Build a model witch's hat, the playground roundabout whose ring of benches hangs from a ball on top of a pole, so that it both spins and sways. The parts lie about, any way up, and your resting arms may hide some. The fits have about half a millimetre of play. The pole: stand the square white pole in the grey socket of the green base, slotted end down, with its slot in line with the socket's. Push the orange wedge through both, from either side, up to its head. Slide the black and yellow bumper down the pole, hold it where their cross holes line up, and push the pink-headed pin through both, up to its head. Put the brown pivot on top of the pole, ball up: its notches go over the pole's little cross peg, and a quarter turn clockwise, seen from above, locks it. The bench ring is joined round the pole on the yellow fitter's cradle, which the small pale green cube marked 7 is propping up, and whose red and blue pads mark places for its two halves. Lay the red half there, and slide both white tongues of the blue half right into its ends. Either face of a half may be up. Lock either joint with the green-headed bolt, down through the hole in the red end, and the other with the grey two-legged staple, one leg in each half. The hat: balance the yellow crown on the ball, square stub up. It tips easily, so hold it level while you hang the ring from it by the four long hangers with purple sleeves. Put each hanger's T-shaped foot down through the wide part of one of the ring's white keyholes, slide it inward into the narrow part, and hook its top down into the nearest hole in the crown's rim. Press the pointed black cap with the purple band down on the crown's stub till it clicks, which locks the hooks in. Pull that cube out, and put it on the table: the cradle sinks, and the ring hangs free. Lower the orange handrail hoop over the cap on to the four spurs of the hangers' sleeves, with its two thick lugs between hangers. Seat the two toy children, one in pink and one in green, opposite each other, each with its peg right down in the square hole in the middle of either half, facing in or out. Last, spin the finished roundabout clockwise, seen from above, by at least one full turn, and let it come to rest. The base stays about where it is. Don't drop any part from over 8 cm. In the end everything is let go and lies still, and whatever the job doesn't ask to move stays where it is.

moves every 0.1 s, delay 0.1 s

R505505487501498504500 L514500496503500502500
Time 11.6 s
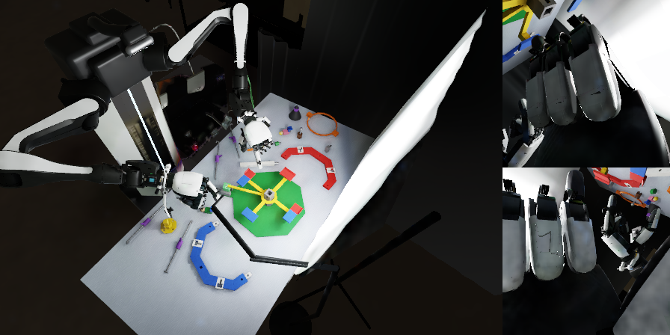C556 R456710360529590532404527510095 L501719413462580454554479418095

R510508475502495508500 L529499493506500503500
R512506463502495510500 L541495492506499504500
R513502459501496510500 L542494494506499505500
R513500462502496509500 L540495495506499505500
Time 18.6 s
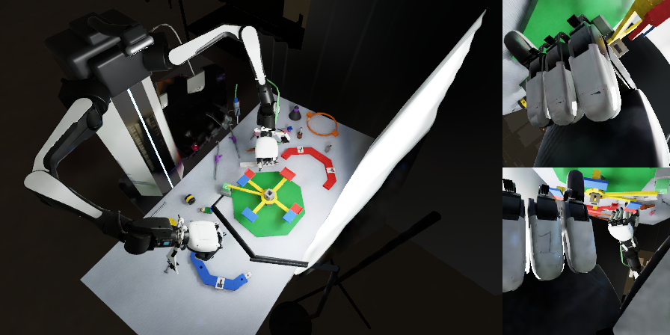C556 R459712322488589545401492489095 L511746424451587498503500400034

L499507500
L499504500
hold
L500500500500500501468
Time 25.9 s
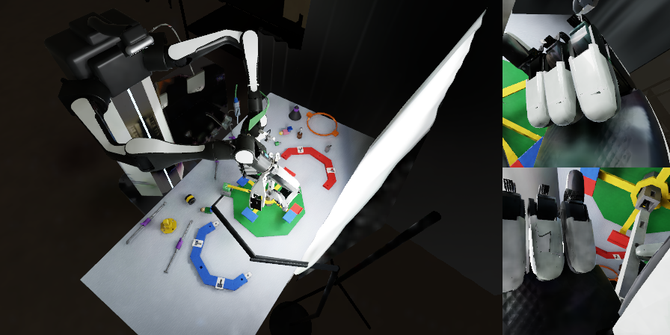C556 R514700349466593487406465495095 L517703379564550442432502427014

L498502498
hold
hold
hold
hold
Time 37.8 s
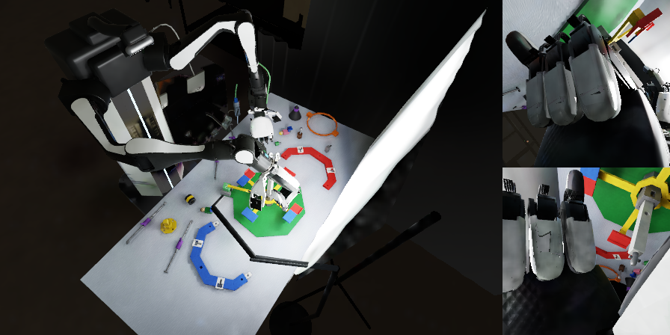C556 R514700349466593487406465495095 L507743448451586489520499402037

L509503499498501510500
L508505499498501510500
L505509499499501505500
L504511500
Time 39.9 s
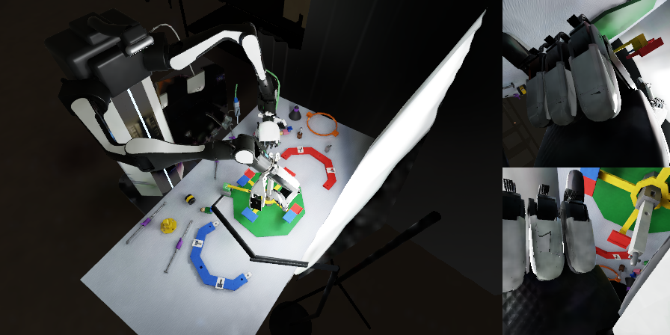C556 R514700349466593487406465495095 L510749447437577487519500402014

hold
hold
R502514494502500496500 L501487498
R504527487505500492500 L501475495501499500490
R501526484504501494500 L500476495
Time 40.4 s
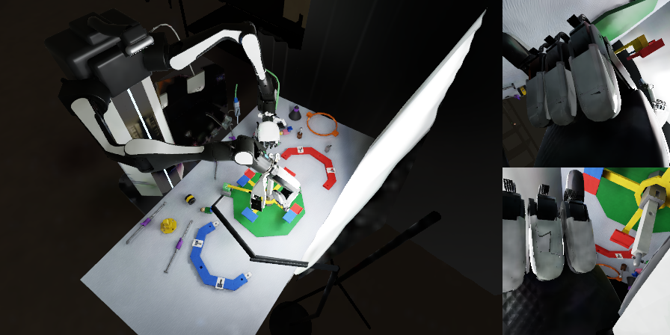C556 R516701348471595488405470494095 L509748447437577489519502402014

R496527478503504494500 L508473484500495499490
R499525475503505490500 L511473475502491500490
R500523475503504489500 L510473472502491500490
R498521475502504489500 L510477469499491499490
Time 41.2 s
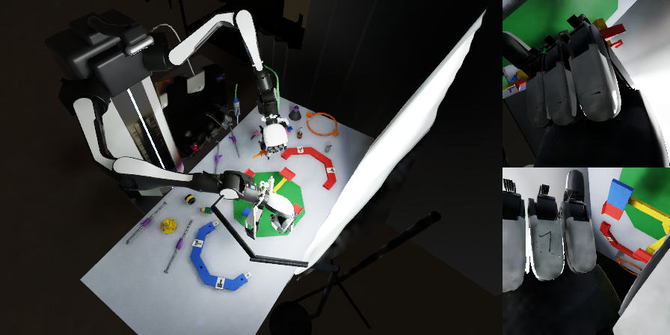C556 R517716335499600499400499500095 L515734429442578479540505409014

R494521489503499488500 L503484461499489500490
R492520493504499488500 L506483463497492501490
R489520496504499488500 L509481465495494501490
R488518497504499489500 L516481467495494499490
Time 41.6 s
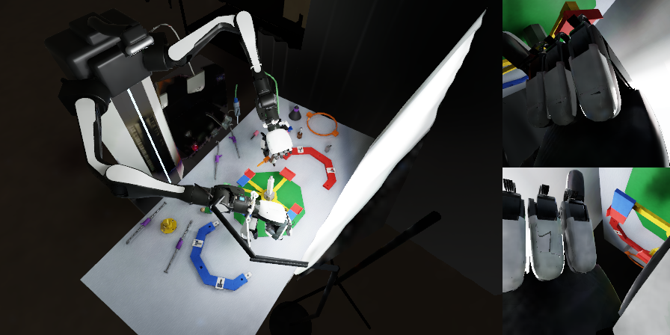C556 R517722332517599503401517499095 L518728416447580472551504414014

R483518502504500486500 L516484466494493500490
R479518507503500483500 L515487464493494501490
R475520517504500482500 L513494463493493501490
R473520523503499483500 L513498466494492501490
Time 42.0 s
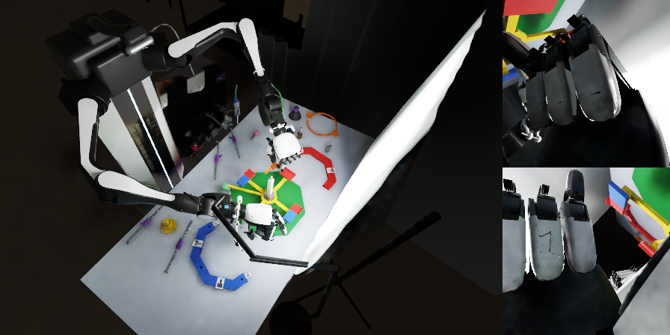C556 R512727335538592509408539500095 L525724405451580465557499418014

R479515518502499490500 L508499476495493502490
R480512515503498491500 L508503480497492502490
R481509513504498489500 L512508483500491501490
R481507509503499488500 L512509483499490502490
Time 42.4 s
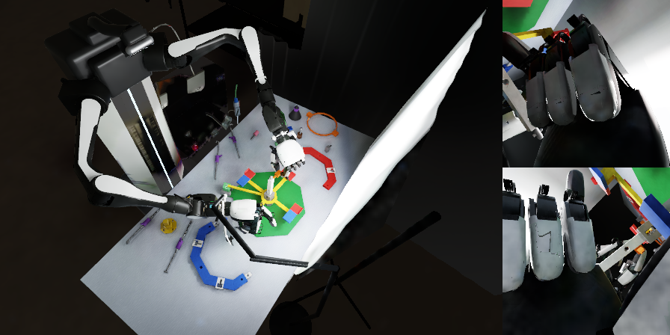C556 R505731343554583513416554501095 L528725397454579460563497422014

R481508507503498492500 L507509487498493502490
R484507506503498494500 L504510494499497500490
R487504503502498495500 L504510499
R489503502501499496500 L505508500
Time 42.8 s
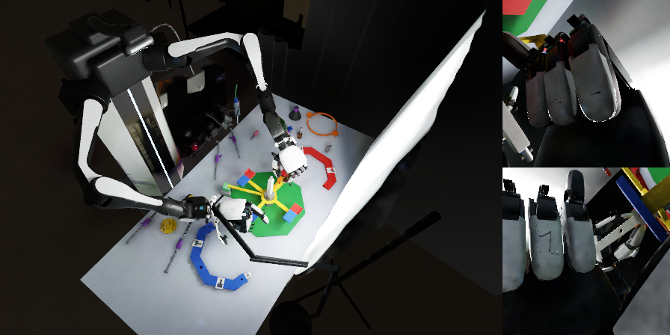C556 R500732345563575518423564501095 L529728392454577456567498426014

R490503502501499497500 L505506500500497499490
R491502503502499497500 L505506500500497499490
R491502502501499496500 L504506500
R492502502501499497500 L504505500
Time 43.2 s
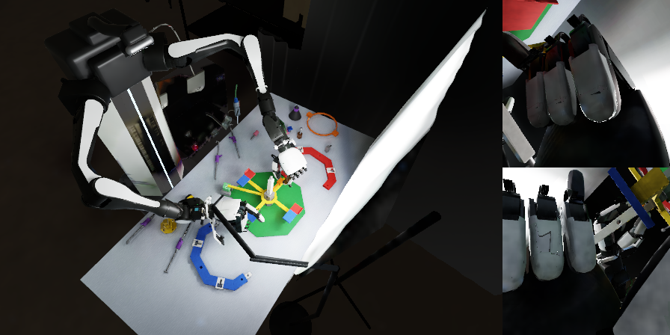C556 R496732346567571520427568502095 L530731392455578456568498426014

R495503501 L505502500
R498502500 L505500500
L505499500
L504499500
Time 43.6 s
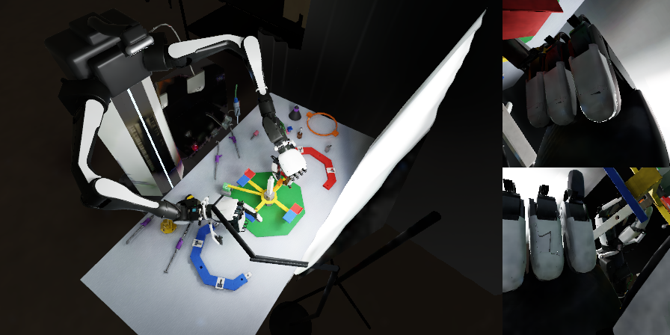C556 R495733347568570521428569502095 L530733392455578456567498426014

L504498500
L504498500
L503499500
L502499500
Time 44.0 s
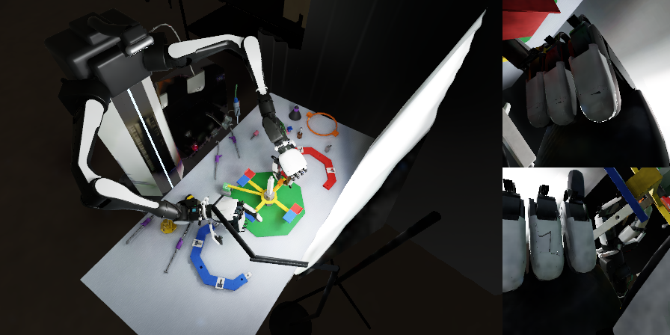C556 R495733346568570521428569502095 L530732392455578456568498427014

hold
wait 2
L499498500
L498496500
L496498498499500501490
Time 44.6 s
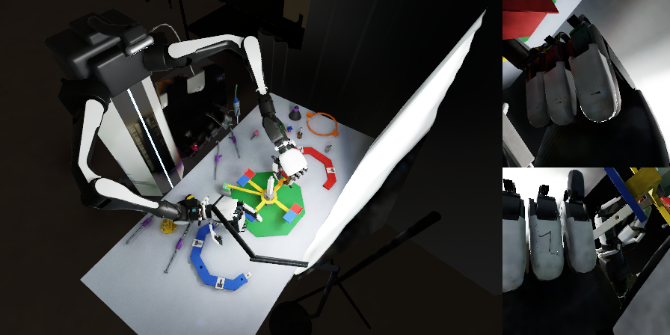C556 R495733346568570521428569502095 L530732392456578455569497427014

L494500495
L496500497
L497500498
L498500499
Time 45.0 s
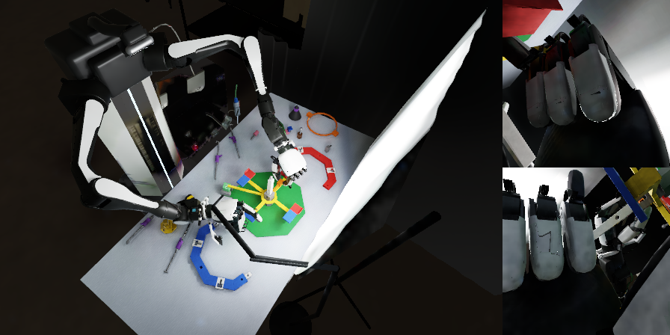C556 R495733346568570521428569502095 L530732392455577455569498428014

hold
hold
L499499499500501500490
L499498500500502499490
L499498498
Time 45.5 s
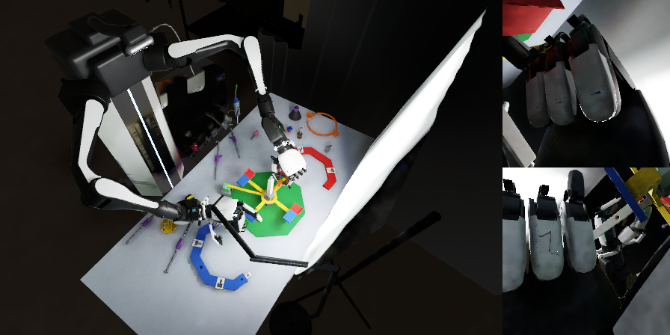C556 R495733346568570521428569502095 L529732392455577455569497427014

L498499497
L497500497
L496500497
L496500496
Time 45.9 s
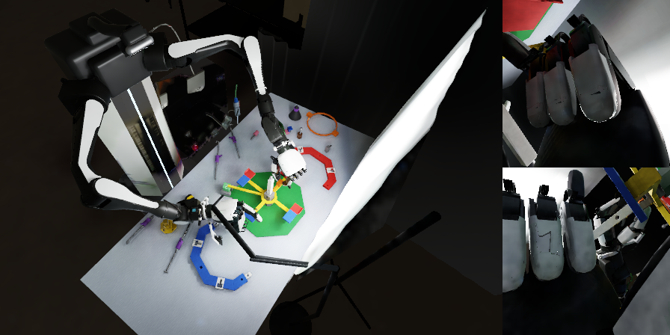C556 R495733346568570521428569502095 L529732391456578456568497427014

L496499495
L495499495
L495499495
L496500496
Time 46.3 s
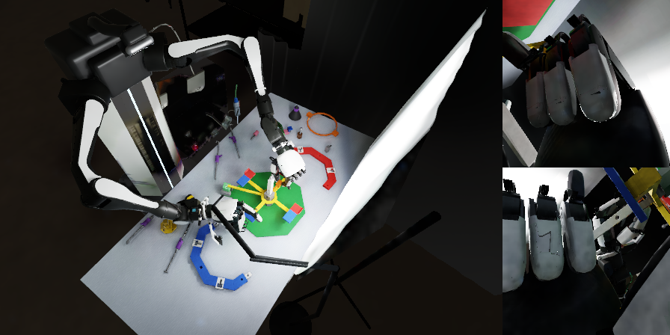C556 R495733346568570521428569502095 L528732390456578456568497427014

L496500495
L495500495
L493500493
L494500493
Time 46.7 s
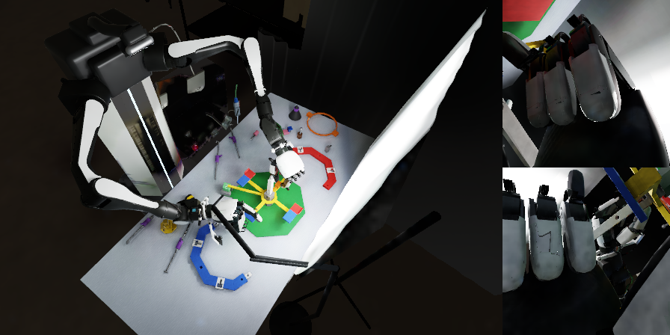C556 R495733346568570521428569502095 L527732389456578456568497427014

L493500493
L493499493
L494499493
L493500493
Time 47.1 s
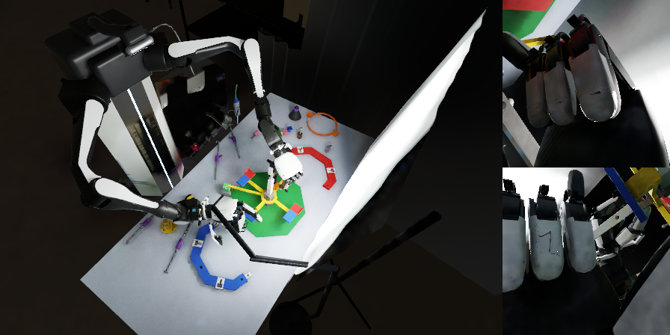C556 R495733346568570521428569502095 L526732387456578456568497427014

L493500493
L494500493
L494500493
L495500495
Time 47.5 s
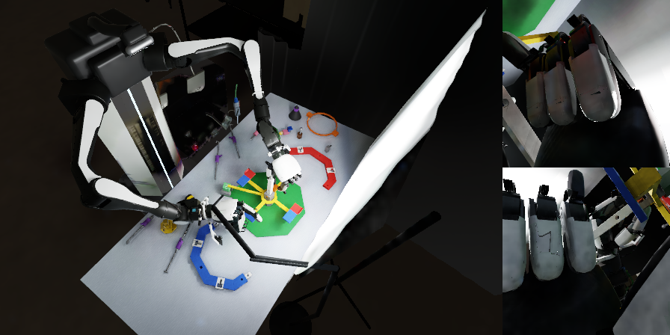C556 R495733346568570521428569502095 L524732385456578456568497427014

L495499495
L495499495
L495499495
L495500495
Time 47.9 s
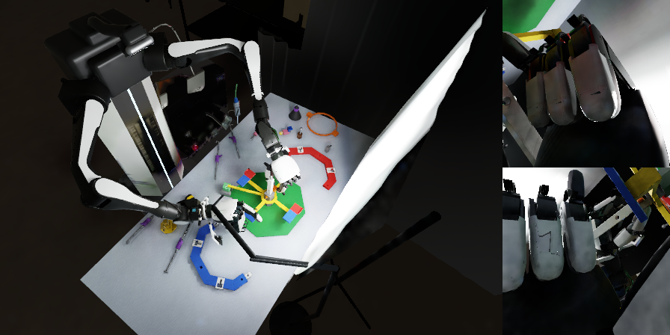C556 R495733346568570521428569502095 L523732384456578456568497427014

L495500494
L493500493
L500500500500500500490
hold
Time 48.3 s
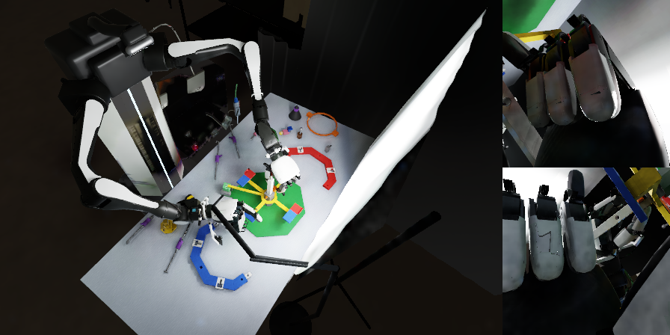C556 R495733346568570521428569502095 L523732384456578456568497427014

hold
hold
L498500498
L497500496
L496500495
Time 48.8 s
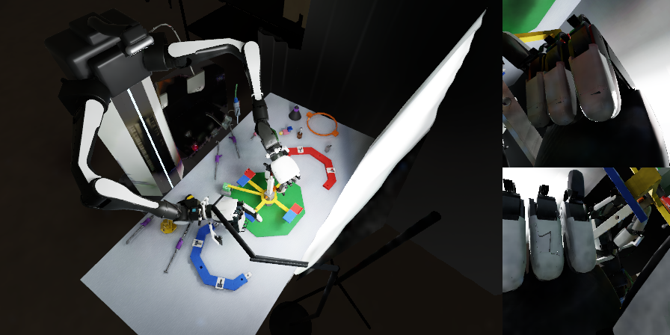C556 R495733346568570521428569502095 L523732384456578456568497427014

L495500494
L494500493
L500500500500500500490
hold
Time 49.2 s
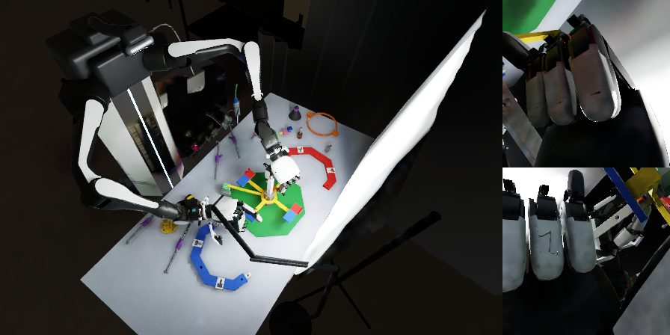C556 R495733346568570521428569502095 L523732384457579456568497427014

hold
hold
L499500499500500500521
L500500499500500500521
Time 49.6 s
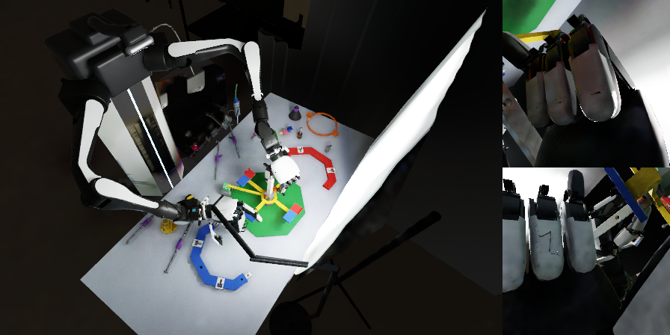C556 R495733346568570521428569502095 L523732384457579456569497427014

L500500499500500500517
L499500499500500500510
L501486502500500500507
L502472504500500500506
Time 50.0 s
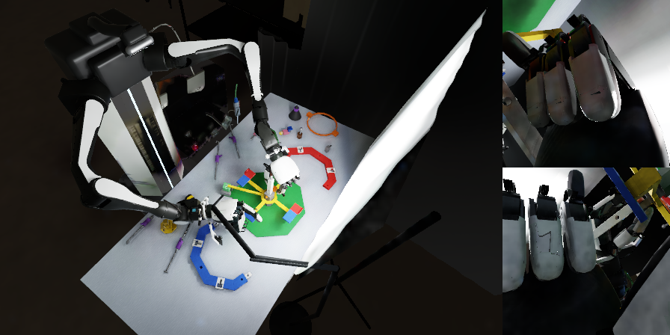C556 R495733346568570521428569502095 L522732383457579457568497427024

L498473515499501502511
L501482531499502502510
L503493528500501501508
L502497531501501500511
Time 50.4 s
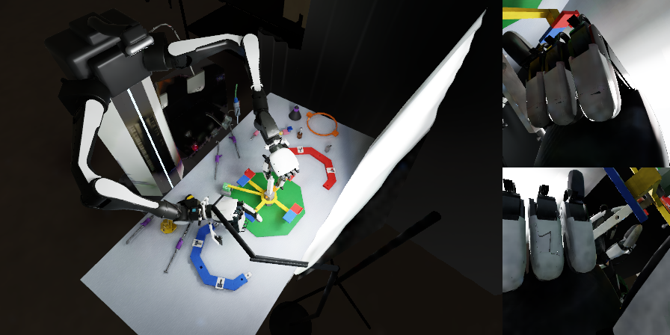C556 R495733346568570521428569502095 L521723388453577457566498425029

L498498536502502501510
L494498539503503502508
L494501540504501501509
L496504542505499500508
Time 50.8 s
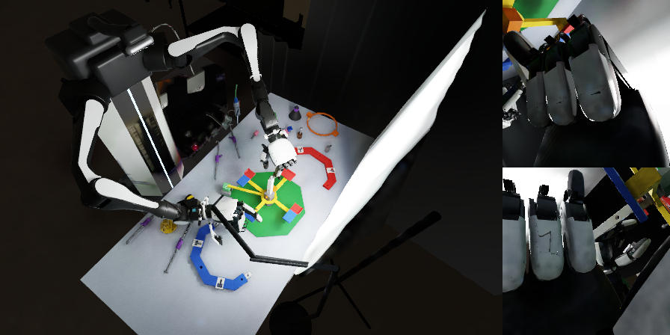C556 R495733346568570521428569502095 L519723400450577460563501423034

L494507541506499500507
L494510539506497500509
L494513539506496498508
L495514537506496497507
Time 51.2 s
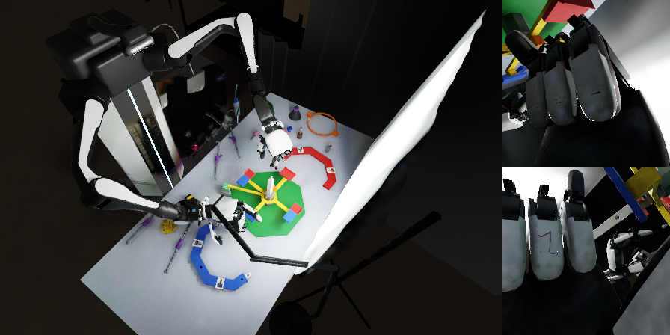C556 R495733346568570521428569502095 L516726413450578463566506425039

L494514537505497496509
L493514538504497496508
L493514537504497495507
L491511537503498496509
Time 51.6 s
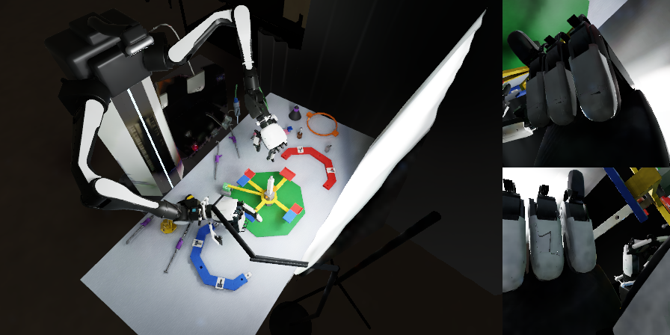C556 R495733346568570521428569502095 L513732427454581463570508429043

L488507537501499497508
L487506537502499497507
L488505537501499498509
L488505537500498499509
